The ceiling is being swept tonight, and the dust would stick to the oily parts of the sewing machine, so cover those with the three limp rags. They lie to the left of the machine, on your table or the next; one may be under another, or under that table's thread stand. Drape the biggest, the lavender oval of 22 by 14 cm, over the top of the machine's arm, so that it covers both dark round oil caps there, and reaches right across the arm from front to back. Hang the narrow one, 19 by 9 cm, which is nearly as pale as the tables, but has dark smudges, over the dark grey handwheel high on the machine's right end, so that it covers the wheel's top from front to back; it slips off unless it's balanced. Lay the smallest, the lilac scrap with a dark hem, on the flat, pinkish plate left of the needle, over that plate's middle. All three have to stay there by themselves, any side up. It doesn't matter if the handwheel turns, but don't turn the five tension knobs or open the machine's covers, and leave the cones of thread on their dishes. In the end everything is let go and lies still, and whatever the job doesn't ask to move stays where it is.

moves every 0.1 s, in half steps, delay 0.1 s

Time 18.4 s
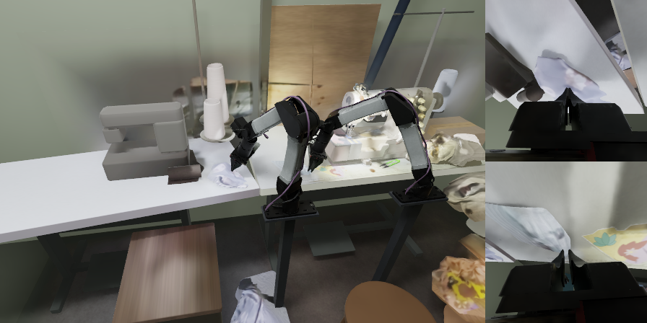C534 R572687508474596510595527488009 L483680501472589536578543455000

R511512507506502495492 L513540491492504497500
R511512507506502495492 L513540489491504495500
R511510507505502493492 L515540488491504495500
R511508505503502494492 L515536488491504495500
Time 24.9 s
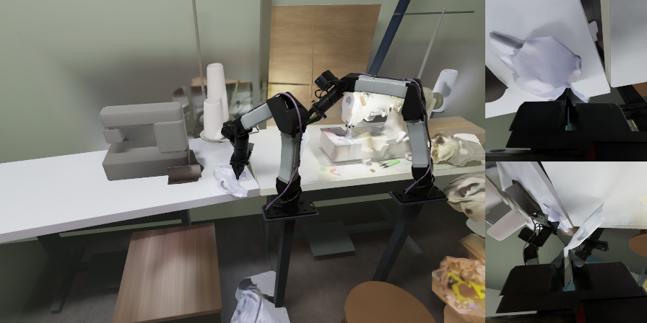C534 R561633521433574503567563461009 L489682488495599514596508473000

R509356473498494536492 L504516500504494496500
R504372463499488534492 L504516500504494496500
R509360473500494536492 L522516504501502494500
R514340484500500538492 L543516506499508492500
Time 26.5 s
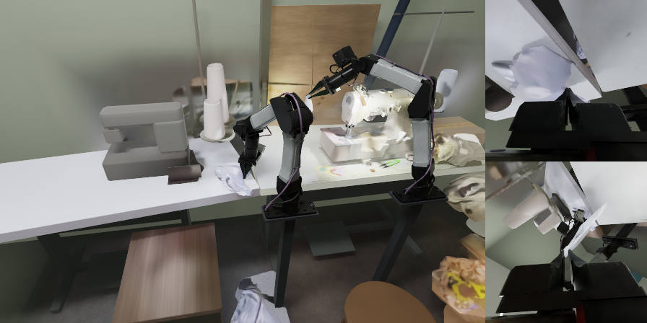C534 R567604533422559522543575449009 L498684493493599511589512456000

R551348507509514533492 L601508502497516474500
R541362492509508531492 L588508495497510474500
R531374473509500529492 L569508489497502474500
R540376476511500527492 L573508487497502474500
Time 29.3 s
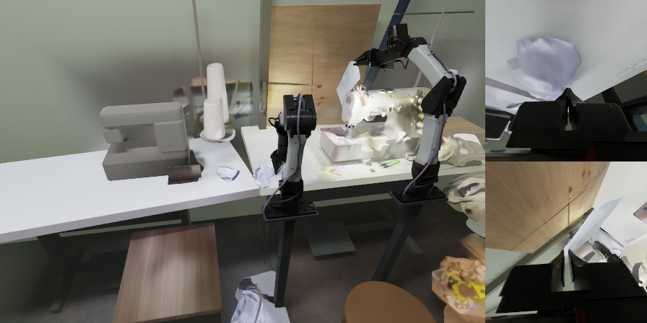C534 R631584577457548576488581442009 L534684501504600508570503429000

R538410456527482511492 L503438510501484492500
R535414452527480509492 L491442511503478494500
R545416453527480509492 L482440518506474495500
R533416452527480509492 L484446516506476495500
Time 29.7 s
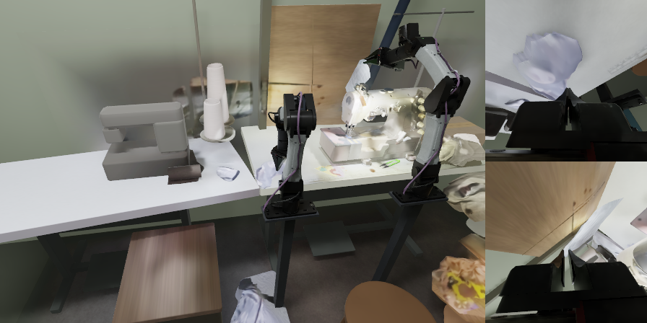C534 R644583580461547579485581444009 L533680502505600508575501433000

R529418453527480507492 L478456520506474495500
R527418453527478505492 L472464523504470496500
R540418456527480505492 L463468530506466495500
R526420457527480505492 L470470525506472495500
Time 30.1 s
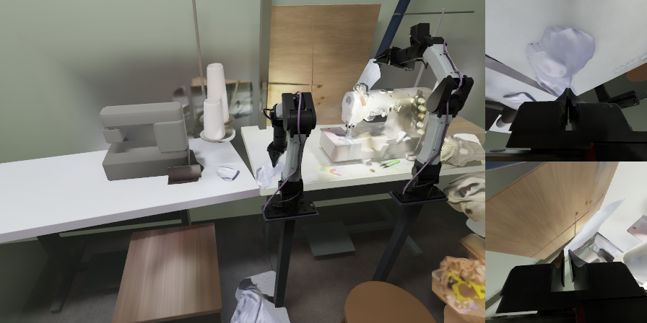C534 R657583581465546581482582445009 L529677504505599509582502443000

R524422459525480506492 L471472527506472495500
R522424464524478504492 L469470531508470495500
R535428466524480504492 L462470538508464495500
R523434471522480504492 L471470531508472495500
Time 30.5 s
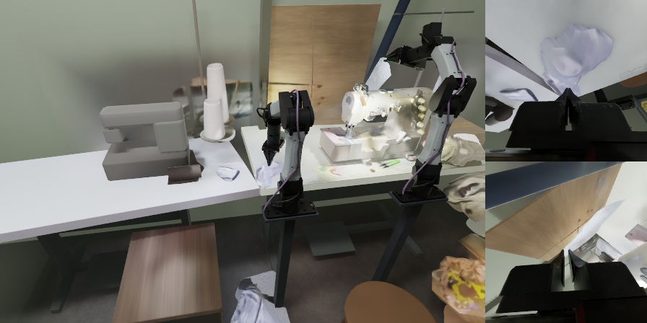C534 R669581582469544584480584449009 L523677507504599510589501455000

R521448474520480502492 L469470531508470497500
R522448476520478502492 L467470534508470497500
R534448476522478500492 L460470538508464497500
R521444474522478500492 L467470532508470497500
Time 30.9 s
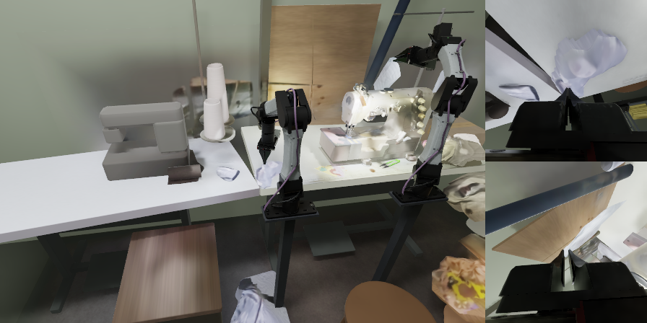C534 R681583583472544585478584450009 L518677511503599511594501467000

R519448472522478500492 L482472522508480497500
R517450470522476500492 L493472515506488497500
R529452473524476498492 L495472515506492497500
R519450474524478498492 L495472515506494497500
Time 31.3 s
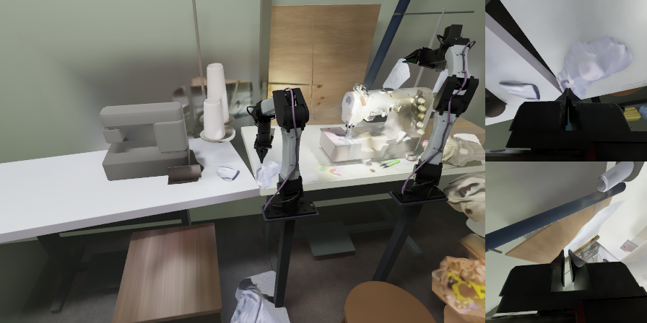C534 R692585584476544586478584451009 L517677512502599512596501472000

R517454474524476496492 L495472513508494497500
R517454472526474495492 L497476510506494497500
R528458475527474493492 L500484502
R520454476528476495492 L502488500
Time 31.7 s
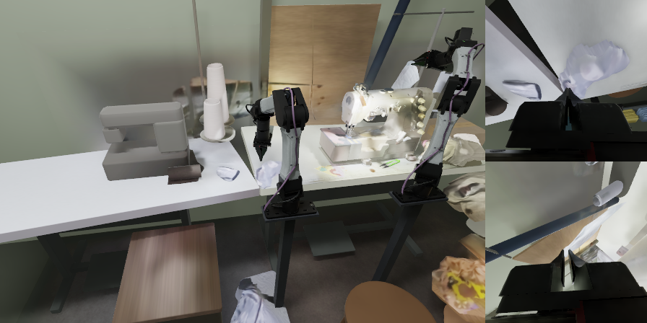C534 R704588583478544587478585451009 L516675513503599514597501475000

R518454478527476493492 L502492500
R518454482531474491492 L500494500
R529458485531474491492 L498494502
R523454486531476491492 L498494502
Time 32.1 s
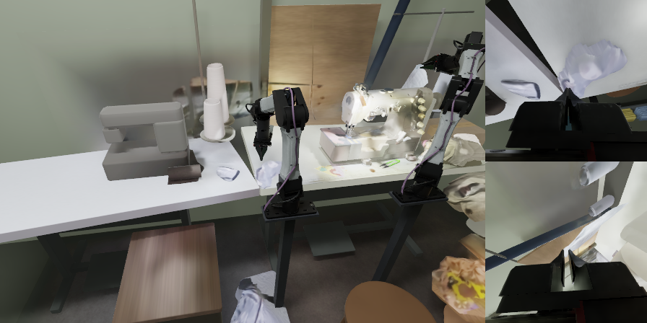C534 R714592582480544587478585452009 L516675513504599513597500475000

R513448487531474489492 L498494502
R499436488533474487492 L498494502
R495430486535474486492 L498494502
R492432485533474489492
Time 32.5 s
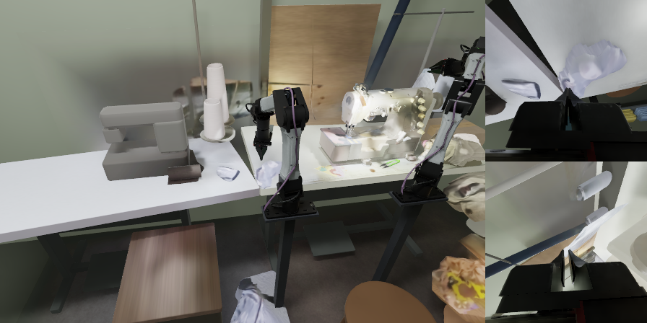C534 R723596582482544588479586453009 L516674513503599514597500476000

R489432487533474491492
R485434489531474491492
R481432490531476491492
R481428490531476489492
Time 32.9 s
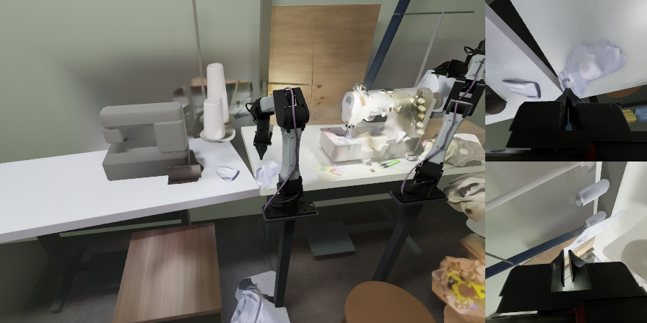C534 R727597581482543588480586453009 L516674513503599514597500476000

R481428490531476489492
R483430490531476489492
R477432488529476491492
R471430489529476491492
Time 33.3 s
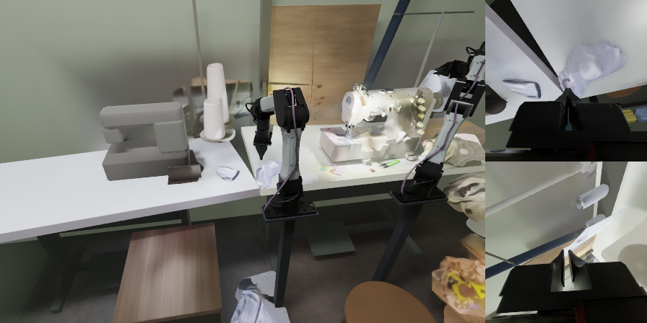C534 R730598581483543589481587454009 L516674513503599515597500476000

R465426490529474491492
R463426490529474491492
R463426490529474493492
R463428490527476493492
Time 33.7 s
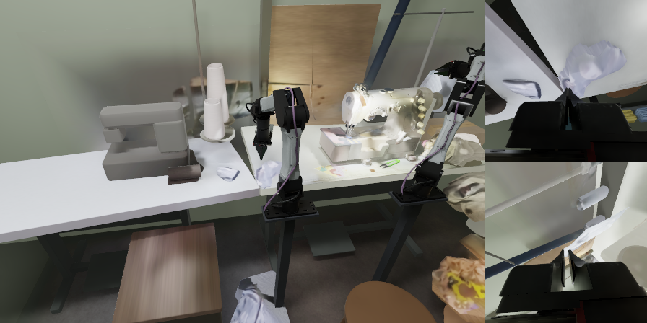C534 R730597582482542589482588456009 L516674513503599515597500476000

R465434490525478493492
R469448489520480496492
R473466491514484501492
R477478490508488503492
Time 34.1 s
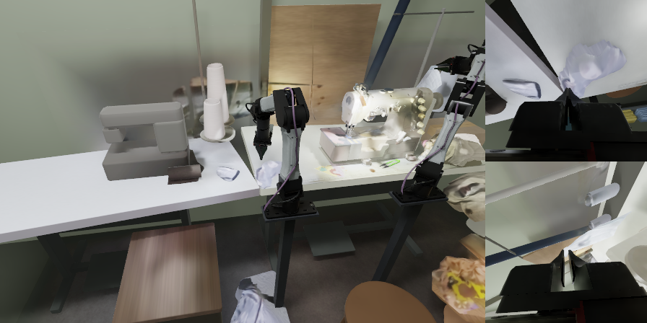C534 R727590581478534591488592463009 L516674513503599515597500476000

R483488492504492504492
R489494493502494504492
R493496495
R495498494
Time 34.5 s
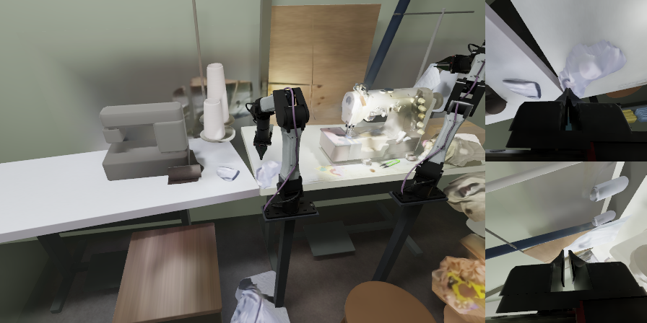C534 R726588581474531591489593465009 L516674513503599515597500476000

R498500496
hold
R498496496
R498494496
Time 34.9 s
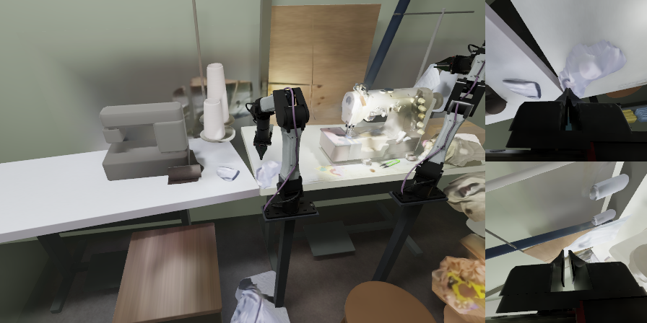C534 R726589581473531591488593464009 L516674513503599515597500476000

R498496498
R500496498
hold
hold
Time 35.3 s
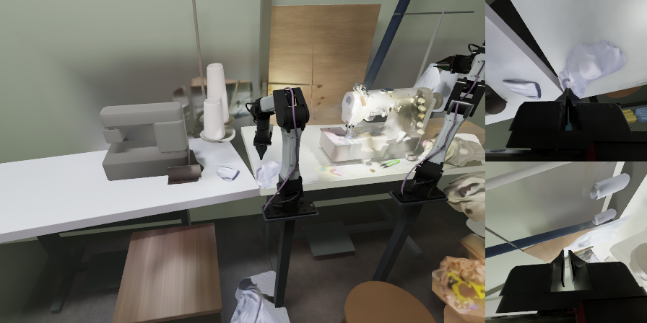C534 R725588580474531591488593465009 L516674513503599515597500476000

hold
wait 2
R503502472494502497492 L481502488497506508514
R502504441491502493492 L461504476494510519509
R500504426489502493492 L451504469490514523507
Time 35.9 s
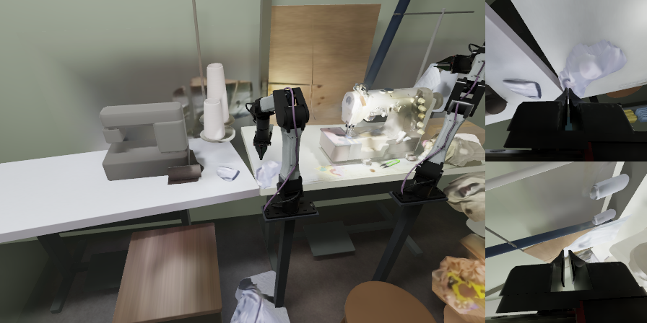C534 R726588578475532591489593464009 L515673513502599515597502475010

R493508410487500491492 L441506458487516527506
R485516409483498490492 L436512448483520530507
R482528423481496494492 L444516447483518528505
R478544424475496494492 L438516448483520530509
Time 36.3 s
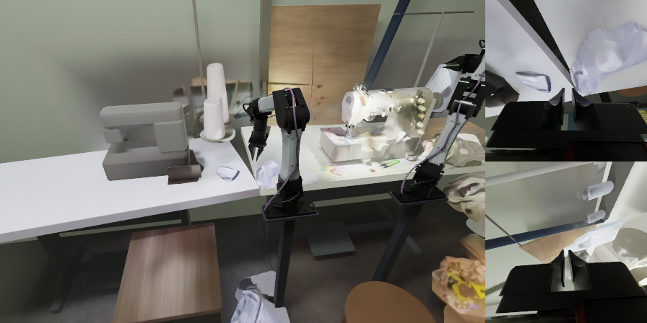C534 R727585564481536591496592462009 L506673508491599510594512468015

R474556420469498493492 L433514451483522534509
R475554434471498495492 L440512460487520529506
R475558432467500491492 L433512459485520534509
R471566429465500490492 L425510457486524538509
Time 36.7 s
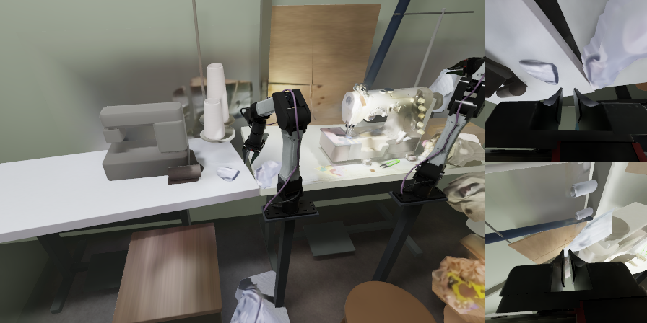C534 R725589554483545588502589454009 L498673502480598505589520460027

R476562444469500495492 L440510464487518531506
R476568444468502497492 L460508478492514523500
R477568450470500497492 L477506494495510515500
R482566458472502499492 L487508495497506510500
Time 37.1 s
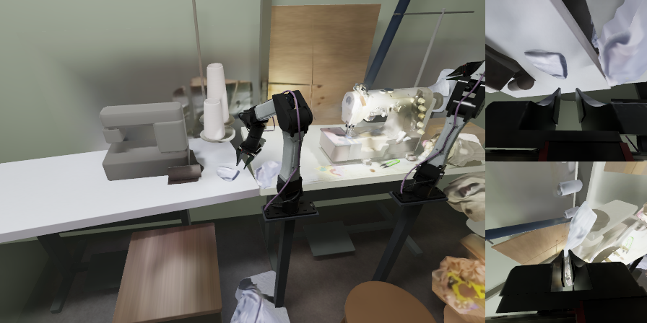C534 R721596547486555582506583445009 L492673498470595503584528453032

R484562463476500498492 L491510493495504507500
R489556469480500500492 L493510491495502507500
R489556473484500500492 L495508492496502504500
R488542481488498501492 L497506494
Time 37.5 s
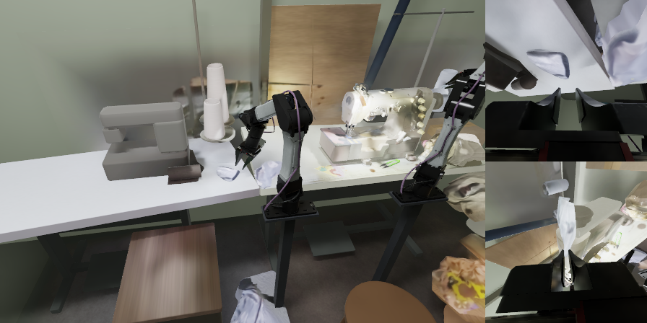C534 R720603542489562577506578438009 L491674497468595503583529452032

R489534487492498499492 L498504498
R489526491496496498492
R489528491
R489528493496496500492
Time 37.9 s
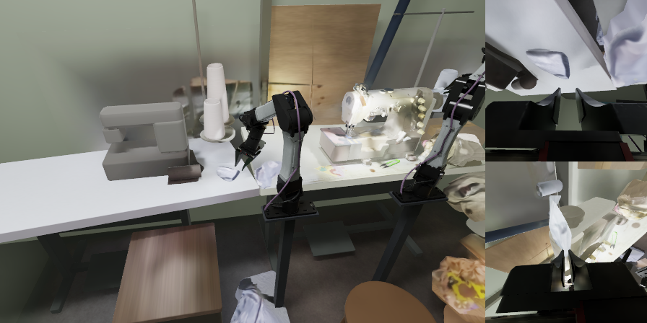C534 R719606540490564577506577437009 L491674497467594503582530451032

R489528493496496502492
R489528493496496502492
R491522495496494502492
R492514497496494500492
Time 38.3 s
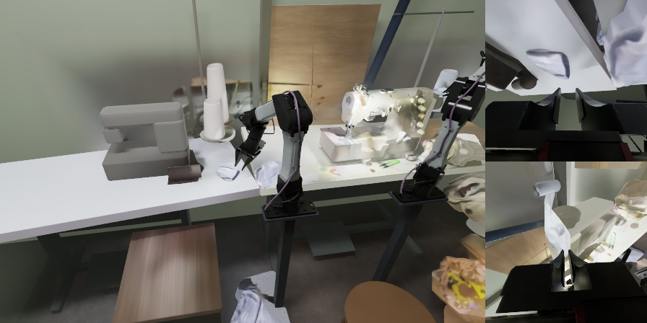C534 R719609539490564576506577436009 L491674497467594503582530451032

R494510499
R494510499
R494510499
R494510499
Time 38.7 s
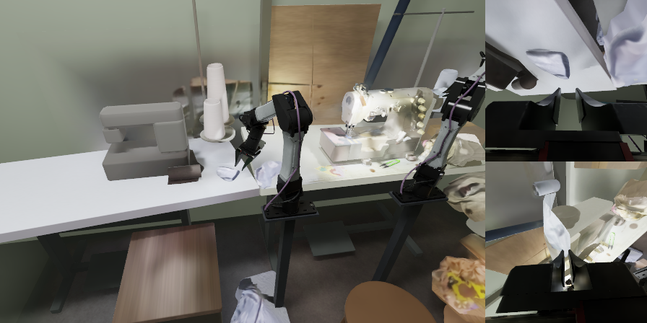C534 R719609539490564576507577437009 L491674497467594503582530451032

R494510499
R494510499
R494510499496500504492
R496508498497500506492
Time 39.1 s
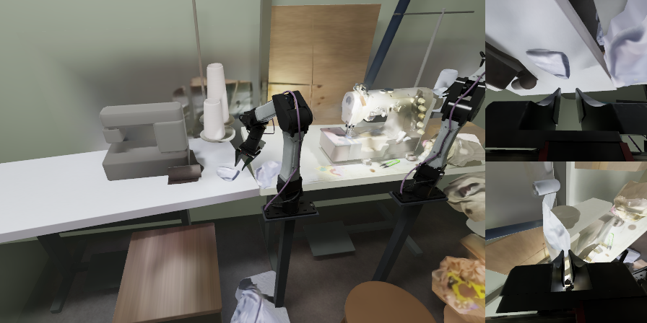C534 R719609539490564576509577437009 L491674497467594503582530451032

R496508498497500506492
R496508498497500506492
R496508498
R498508498
R498506500
R500504500
hold
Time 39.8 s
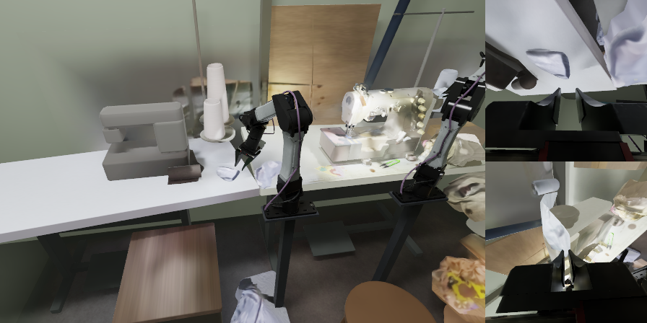C534 R718610539490564576508577436009 L491674497467594503582530451032

hold
hold
hold
hold
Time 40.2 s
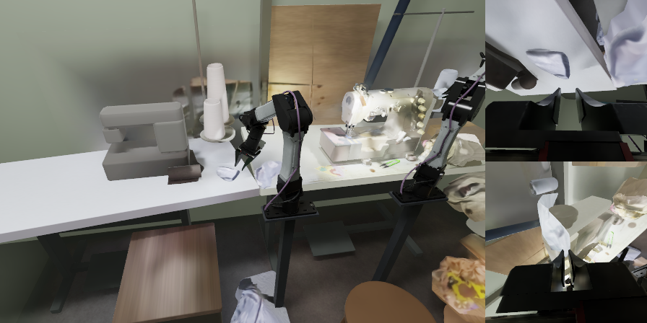C534 R718611539489565575507576435009 L491674497467594503582530451032

R500498502502500500520 L493520509500496500500
R500498502502500500520 L484542518500494500500
R500498502502500500517 L480554520500494500500
L482560520498494500500
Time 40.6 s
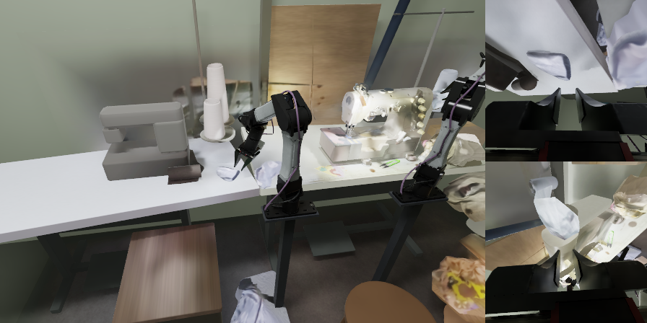C534 R718611539488565575507576435027 L489678498467595502583529452032

R500478480506500495505 L487552515
R500458458509500493505 L491546515
R488444441509502487507 L495532509
R475430432510502479500 L495522507
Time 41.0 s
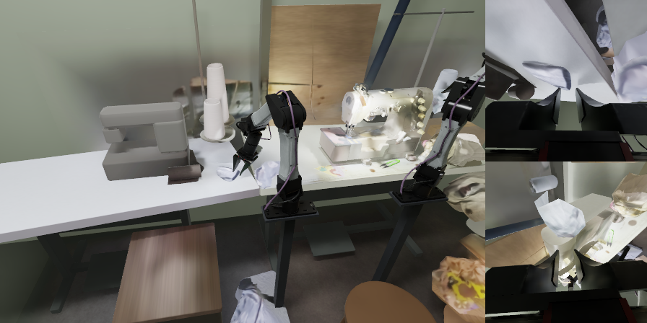C534 R719609535488564576505577436033 L488684500467595501583529453032

R441434436503502466500 L496514504
R421444440498504456500 L496512502
R437464454494506462500 L498512500
R439486456486510463500 L498512500498496498467
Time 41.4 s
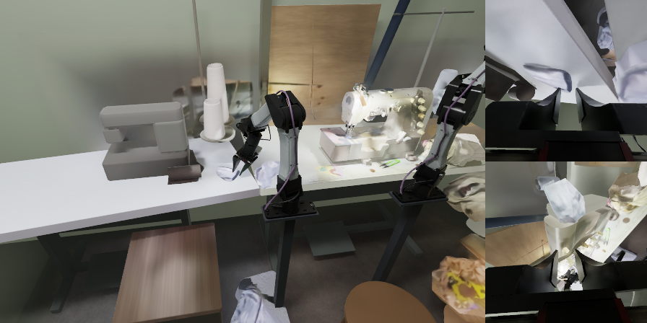C534 R708599527499562578518577439036 L488684501467594502583530453032

R450506459480516466500 L498510498498498498467
R462512466479518472500 L498506500500498500484
R460508462483518472500 L498500502500500500492
R458510460485518471500 L500500502500500500492
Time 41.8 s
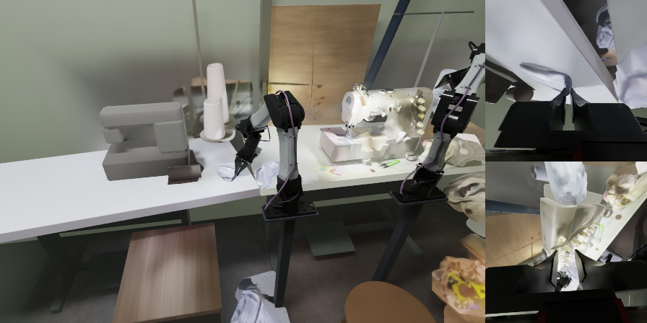C534 R698599522507567574529570434036 L488686500467595501584530454009

R462514464487518475500 L500500502500500500492
R460518464490514481500
R464520465492514485500
R463524468493512489500
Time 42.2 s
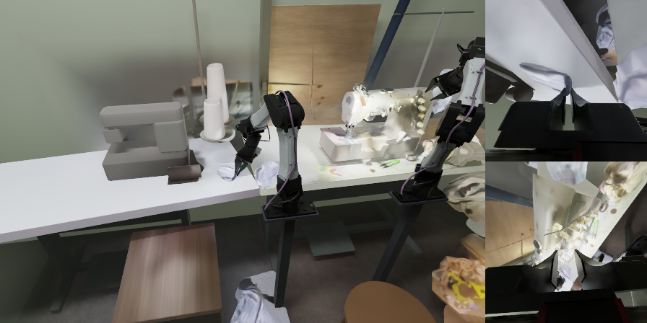C534 R685603518508571570536564432036 L488686500467595501584529454009

R459526470493508493500
R457528472496506496500
R455532474498504500500
R476522484500508498500
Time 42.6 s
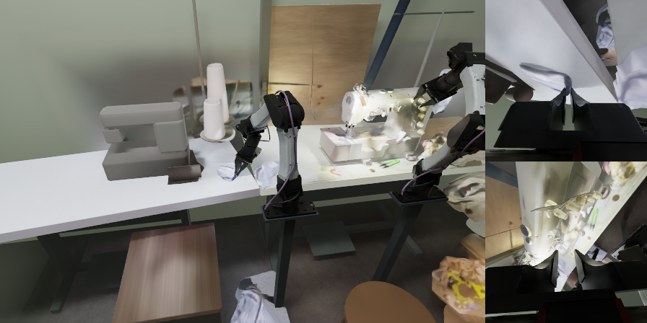C534 R672609513501575566542560432036 L488686500467595501584529454009

R477520488504508500500
R471520491504506502500
R452528487505498506500
R472514499508504503500
